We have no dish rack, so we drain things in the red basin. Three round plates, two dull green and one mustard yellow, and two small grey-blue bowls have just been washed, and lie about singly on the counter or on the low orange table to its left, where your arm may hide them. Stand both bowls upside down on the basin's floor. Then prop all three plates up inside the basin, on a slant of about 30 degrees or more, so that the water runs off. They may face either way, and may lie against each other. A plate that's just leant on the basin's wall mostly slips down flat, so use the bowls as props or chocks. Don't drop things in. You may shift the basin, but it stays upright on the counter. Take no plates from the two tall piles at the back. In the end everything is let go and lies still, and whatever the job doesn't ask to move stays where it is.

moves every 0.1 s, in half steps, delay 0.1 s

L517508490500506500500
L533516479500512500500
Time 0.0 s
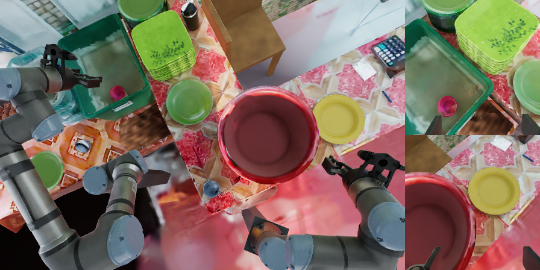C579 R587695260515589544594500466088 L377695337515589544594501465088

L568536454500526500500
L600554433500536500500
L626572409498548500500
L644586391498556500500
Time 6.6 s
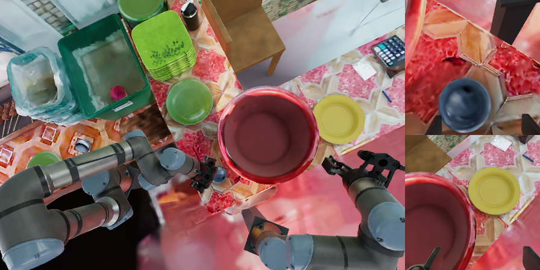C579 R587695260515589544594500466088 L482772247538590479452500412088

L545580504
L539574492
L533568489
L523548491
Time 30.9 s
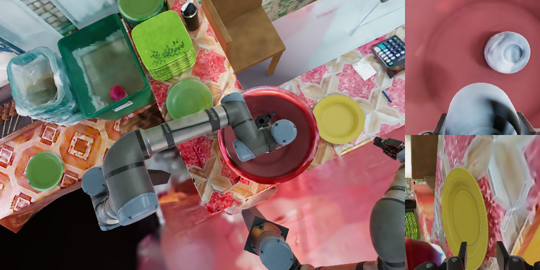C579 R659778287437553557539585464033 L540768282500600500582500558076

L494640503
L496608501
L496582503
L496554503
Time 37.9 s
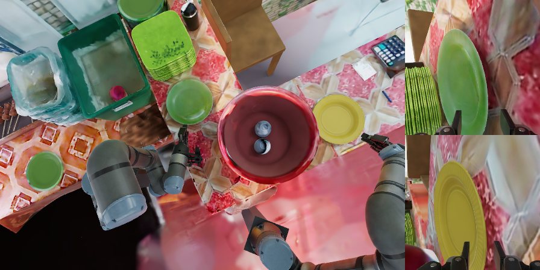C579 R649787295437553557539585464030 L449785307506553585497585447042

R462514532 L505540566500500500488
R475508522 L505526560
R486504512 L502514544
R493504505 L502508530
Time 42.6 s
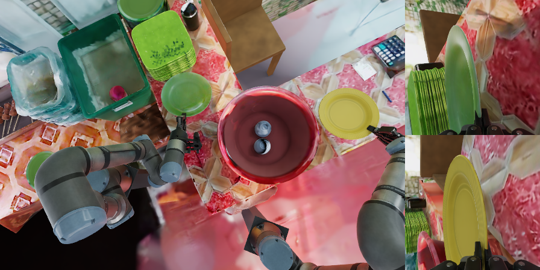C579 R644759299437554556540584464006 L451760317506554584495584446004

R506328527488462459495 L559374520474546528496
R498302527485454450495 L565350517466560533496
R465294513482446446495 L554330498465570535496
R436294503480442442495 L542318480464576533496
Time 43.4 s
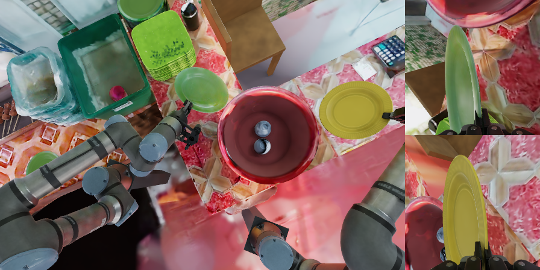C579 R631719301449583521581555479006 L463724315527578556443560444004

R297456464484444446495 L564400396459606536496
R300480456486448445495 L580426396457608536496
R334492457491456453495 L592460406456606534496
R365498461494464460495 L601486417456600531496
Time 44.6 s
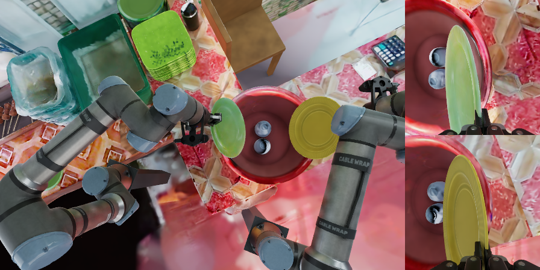C579 R596714294477597500597523506006 L484714294527596499404527497004

hold
hold
hold
hold
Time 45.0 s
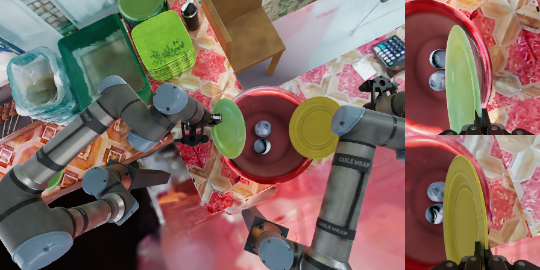C579 R596714294477597500597523507006 L484714294527596498404527498004

hold
R494520499500502500495 L506518501
R489540495500504500495 L512538502500502500496
R476588487500508502495 L529584504502506500496
R463626481499510504495 L541624506502508498496
R454656476499512506495 L551652507502512498496
R448676473499512508495 L556670508502512498496
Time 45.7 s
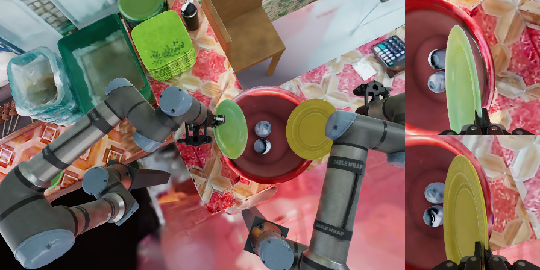C579 R594722293476597501597524504006 L487722294528596498404528500004

R454660476499510508495 L549656505499512496496
R461640479499508508495 L539636505499510496496
R473610484499506508495 L527608502499506494496
R482586488501504508495 L516586500499504494496
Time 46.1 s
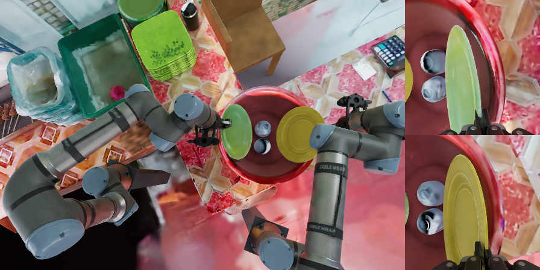C579 R588741290473596502596527500006 L493740295529596497404529504004

R489572493499502508495 L510570499499502494496
R493562495499502508495 L506560499499502492496
R495546497 L502544500
R498530498 L500530502
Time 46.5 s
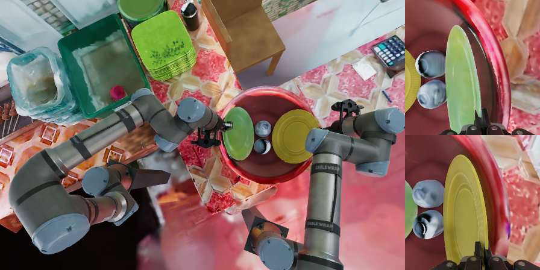C579 R587750289470595503595530498006 L495749295532595497405532506004

R498518498 L500518502
R498512498 L500510502
R498508498 L500506500
R500506498 L500504500
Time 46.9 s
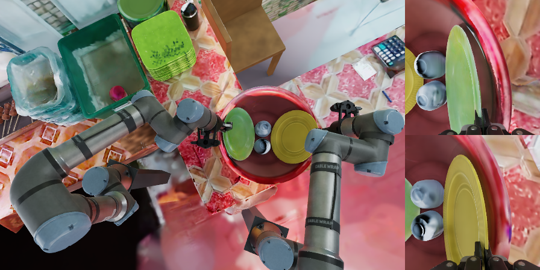C579 R586753289469595503595531498006 L495751295533594496406533506004

R500504498
hold
hold
hold
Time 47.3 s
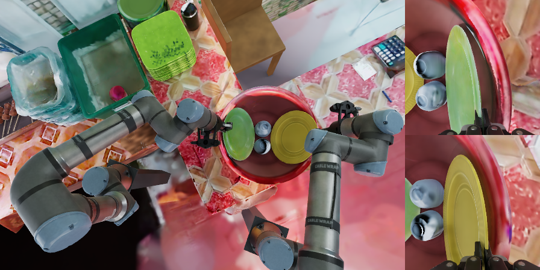C579 R586753289469595502595531498006 L495752295533594496406533506004

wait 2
R500498500500500500519 L500498500500500500520
R500498500500500500519 L500498500500500500520
R500498500500500500519 L500498500500500500520
R500498500502500500519 L500498500500500500520
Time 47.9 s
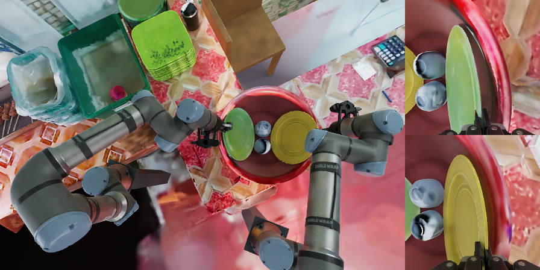C579 R586754289469595502595532498011 L495752295533594496406533506007

R506480501502500500508 L494482501502500500513
R512464500 L488464502
R520438499 L480440503
R526420498 L472422504
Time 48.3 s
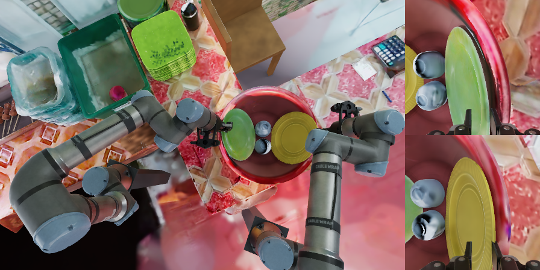C579 R587752289469595502595531498024 L494750295533594496406533506024

R541382502 L453408511498494500500
R553350507 L434400518496488501500
R566326513 L395416531490470501500
R575312518 L361434542486454502500
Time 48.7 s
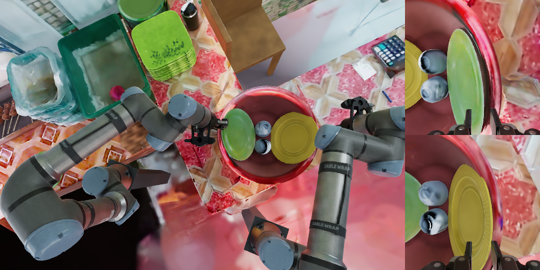C579 R591739289468595503595532498024 L489740296533594497406533504024

R569334518 L331454544480440503500
R559362518 L310472543476428501500
R540406512 L300486530474420502500
R525442508 L297496519472416500500
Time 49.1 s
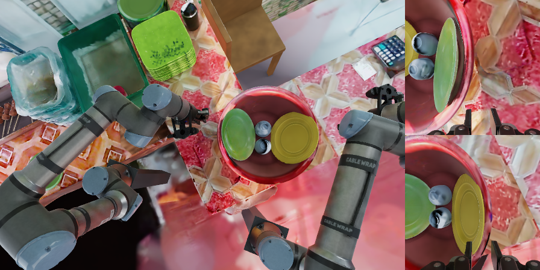C579 R599719292469595503595531498024 L470733302533594497407532480024

R515470504 L299508506469412498500
R508486503 L302518498469408498500
R504494501 L306532497469404496500
L310542499469402496500
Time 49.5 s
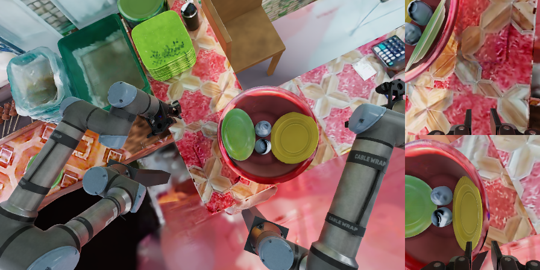C579 R602713292469595503595531498024 L446733304534594498421527445024

L315554504469402496500
L318562510469400496500
L318568516469402494500
L319572520469402494500
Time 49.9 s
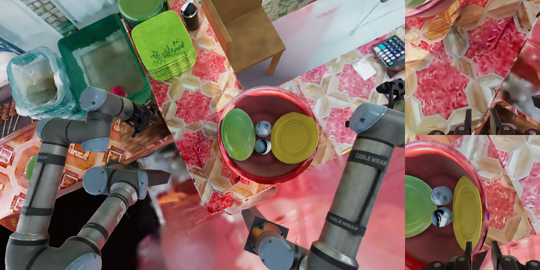C579 R602713292469595503595531498024 L423739305535594500451519415024

L317572520469404492500
L317572520470404490500
L312570517470406488500
L310568513472408486500
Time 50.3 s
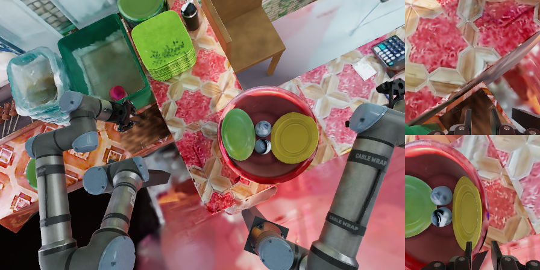C579 R602713292469595503595531498024 L400747308537593503489508401024

L309564503475410483500
L307562493477410481500
L307560481479410479500
L310558473480408475500
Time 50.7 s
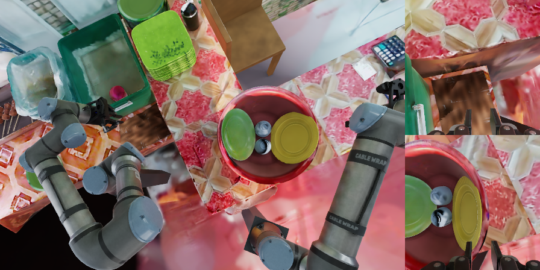C579 R602713292469595503595531498024 L377755309541591508527496404024

L313558464482408472500
L316558456484406470500
L320558445488406469500
L324560438490404469500
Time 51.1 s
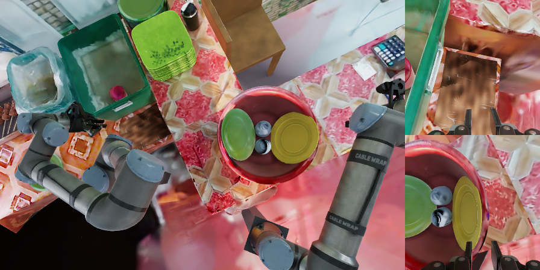C579 R602713292469595503595531498024 L354762306545587518561484422024

L328562428492404469500
L331566419492404469500
L337572408492406469500
L344576401494406469500
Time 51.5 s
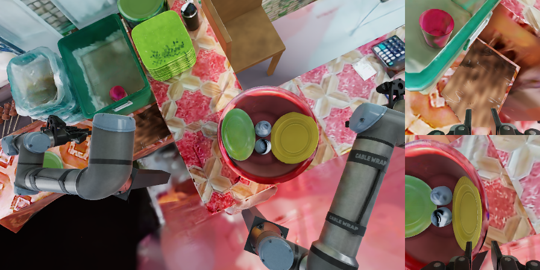C579 R602713292469595503595531498024 L332769298546582533583472452024

L353582392493408467500
L361588387495408466500
L368592381495406466500
L374594379497406466500
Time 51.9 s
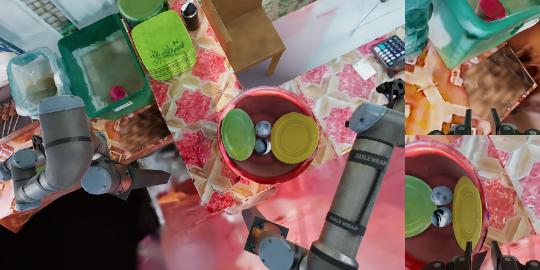C579 R602713292469595503595531498024 L314778286541578548591460488024

L377594376499404466500
L379594376499402466500
L379592374501402465500
L377590374503402465500
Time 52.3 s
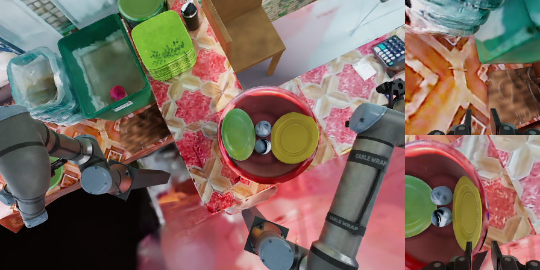C579 R602713292469595503595531498024 L299789271530573561582447523024

L375590374507402465500
L373588375509402464500
L371588375511404466500
L367586377513404466500
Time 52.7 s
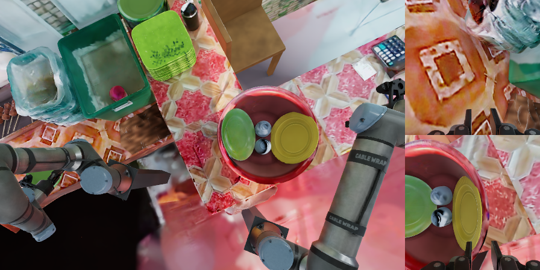C579 R602713292469595503595531498024 L283800256513569572557436551024

L365586378515406465500
L363586378520406467500
L365588376523408466500
L367590376526408468500
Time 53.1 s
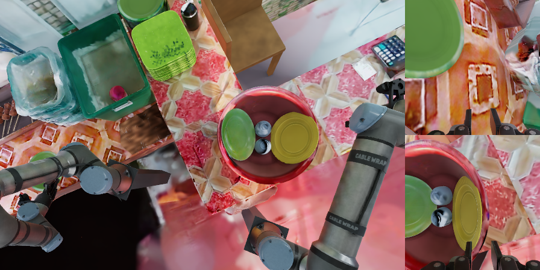C579 R602713292469595503595531498024 L267810241492564577524427564024

L378590378530414469500
L388588381530418471500
L411576400529432476500
L430564419523444480500
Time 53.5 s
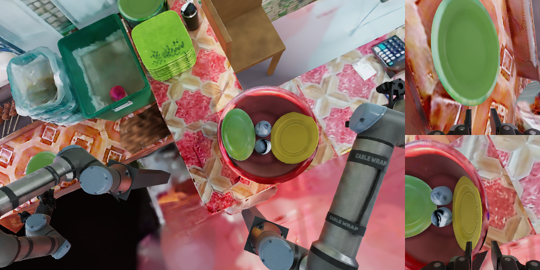C579 R602713292469595503595531498024 L252821227472557577492419558024

L454544446516462488500
L473528467511478492500
L485514482505488495500
L493508491504494497500
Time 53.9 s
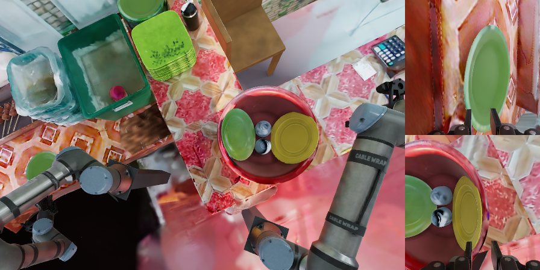C579 R602713292469595503595531498024 L245827219461553575477416548024

L497504496
hold
hold
hold
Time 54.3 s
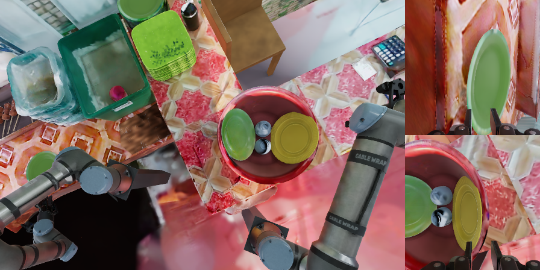C579 R602713292469595503595531498024 L244827218460553575475415547024

hold
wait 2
R500502500500500500540 L494514513500500500506
R500502500500500500540 L485530524500500500506
R500502500500500500540 L472554542500500500506
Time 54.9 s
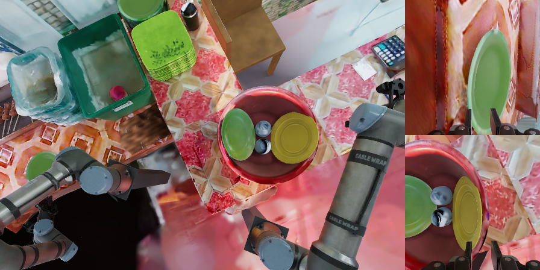C579 R602713292469595503595531498024 L244828218460553575475415547024

R500500500500500500540 L462574560500502500506
R500502498500500500540 L458568562
R500500498500500500535 L460558562
R500500500500500500524 L466538559
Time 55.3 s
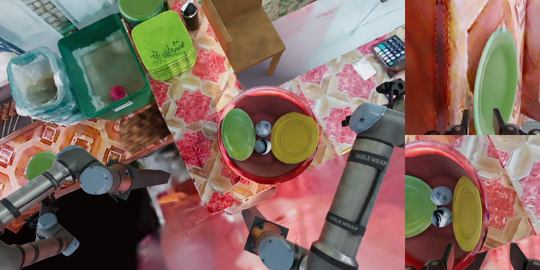C579 R602713292469595503595531498064 L240835224460553575475415547030

R500500500500500500524 L469524555
R500498500500500500512 L478512542
L486506528
L492504517
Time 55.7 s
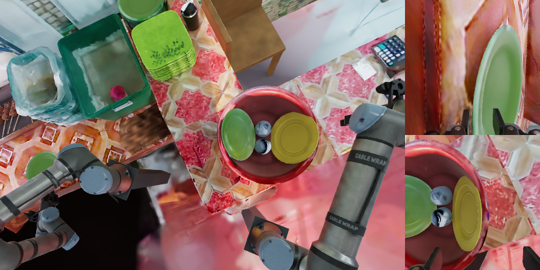C579 R602713292469595503595531498088 L237839230460553575475415547030

L495502511
L499500506
hold
hold
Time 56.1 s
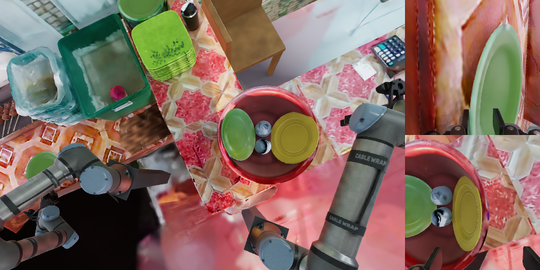C579 R602713292469595503595531498088 L236839232460553575475415547030

hold
hold
hold
hold
L500500498500500500470
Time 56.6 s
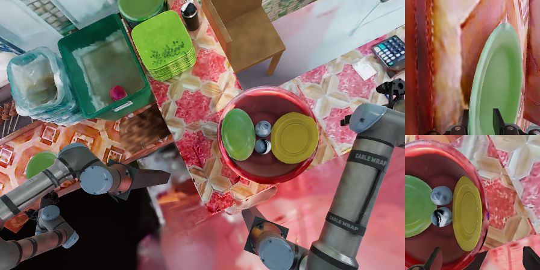C579 R602713292469595503595531498088 L236839232461553575475415547030

L500500498500500500470
L500500498500500500470
hold
L498500498500500500479
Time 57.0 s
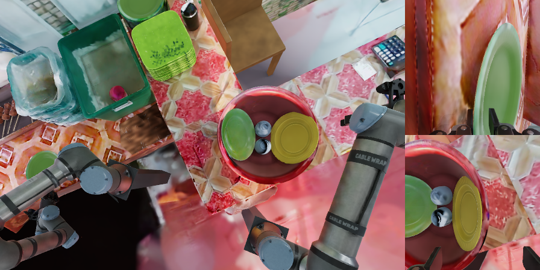C579 R602713292469595503595531498088 L236839232461553575475415547014

L498500498500498500493
L498484498500498500493
L500466498500498500493
L500432500
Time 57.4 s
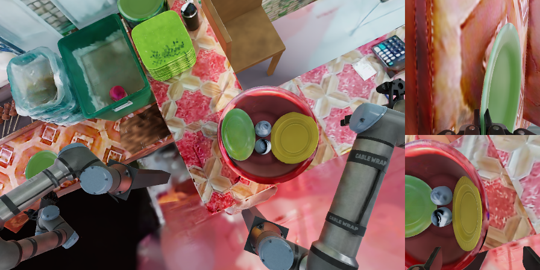C579 R602713292469595503595531498088 L236838232460553575475415547007

L502402500
L502374502
L502356502
L502366502
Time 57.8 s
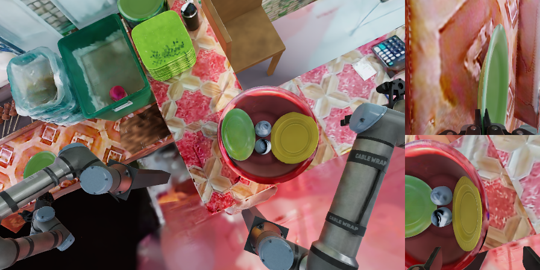C579 R602713292469595503595531498088 L236828232460553575475415547005

L503384504
L503420504
L503450504
L503474504
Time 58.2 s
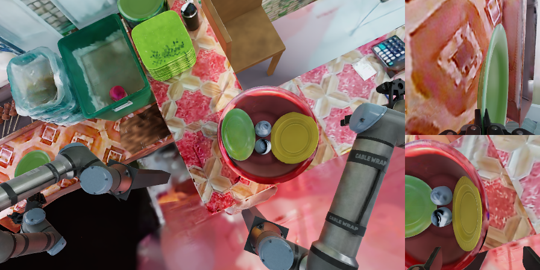C579 R602713292469595503595531498088 L236814232460553575475415547005

L502488502
L500496502
hold
hold
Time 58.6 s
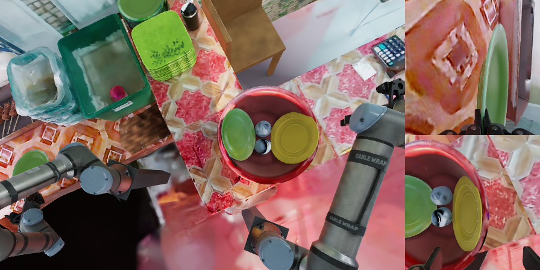C579 R602713292469595503595531498088 L236811232460553575475415546005

L500504500
L500504500
L500504500
hold
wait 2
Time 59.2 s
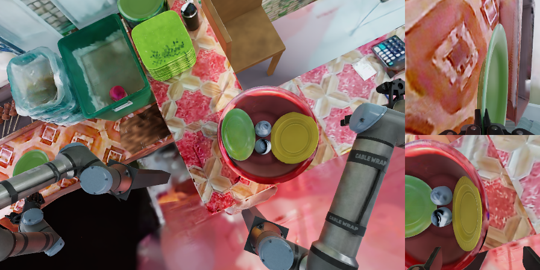C579 R602713292469595503595531498088 L236811232460553575475415546005

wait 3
L500476500498502500495
L500454500
L501404504495512497495
L503364508493520493495
L513324520488530490495
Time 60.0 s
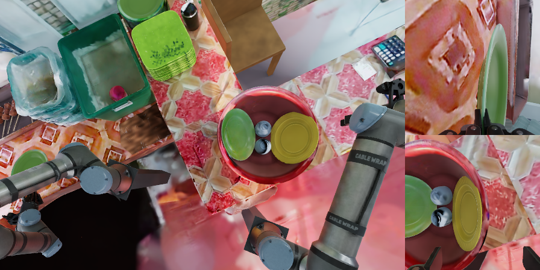C579 R602713292469595503595531498088 L236806232461553575475415547005

L525296531486536486495
L541280545486538486495
L554272555486540486495
L572274566486538488495
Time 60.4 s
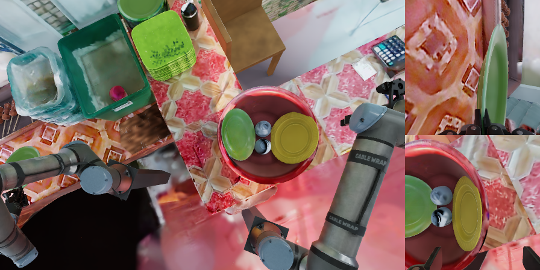C579 R602713292469595503595531498088 L238784235475559577478419555005

L583276575488538488495
L599284583488536488495
L609290587488536490495
L622298592488534490495
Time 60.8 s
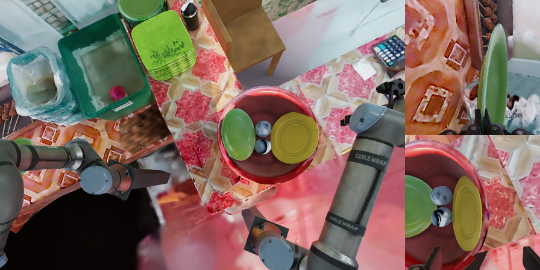C579 R602713292469595503595531498088 L247757243490564576483423562005

L631304595490534489495
L641314599490534489495
L648322604491534491495
L657336611491534491495
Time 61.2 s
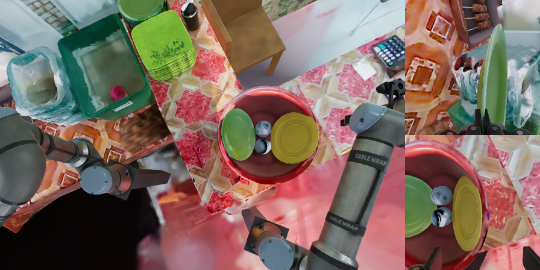C579 R602713292469595503595531498088 L262734254504567574489427567005

L662348618489534492495
L669364623487536492495
L676378628487538492495
L684396629485542494495
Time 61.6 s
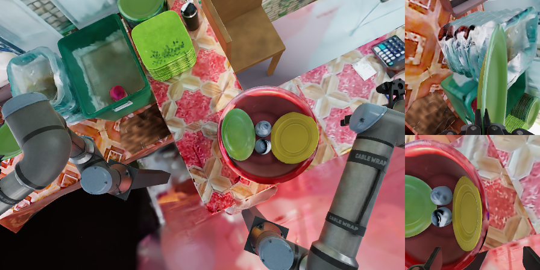C579 R602713292469595503595531498088 L281715268517570570496430571005

L690410628483544494495
L697426623481546497495
L703440619479548497495
L711454607478552499495
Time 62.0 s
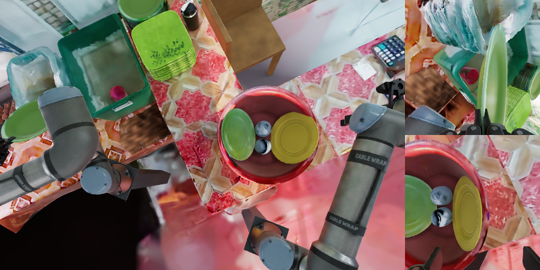C579 R602713292469595503595531498088 L303703284530574561508435575005

L716466597476554501495
L720476582473558506495
L722482569469560508495
L722486557467560513495
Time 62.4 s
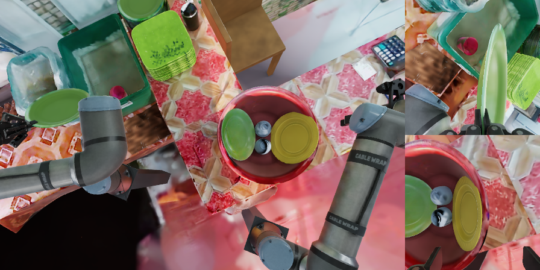C579 R602713292469595503595531498088 L328698296542579545525443578005

L723486547466562517495
L724482539469560523495
L723480535471558526495
L727474532478554527495
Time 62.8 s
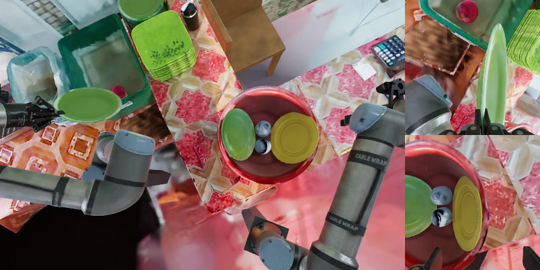C579 R602713292469595503595531498088 L355697303545586522548456575005

L731468530484550529495
L735466521492548525495
L740466514497544523495
L745470501505544518495
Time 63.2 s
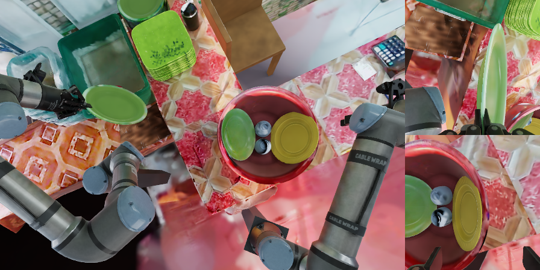C579 R602713292469595503595531498088 L382693307538592505569469566005

L747476491508542513495
L748486481510544511495
L749494473511544507495
L746510465511544507495
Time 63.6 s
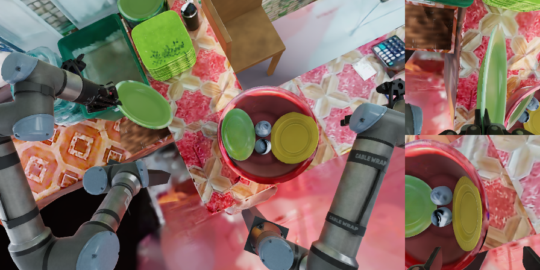C579 R602713292469595503595531498088 L411690308532595501581472551005

L745522459511544505495
L740540454513546504495
L738556452513546504495
L729576451513546504495
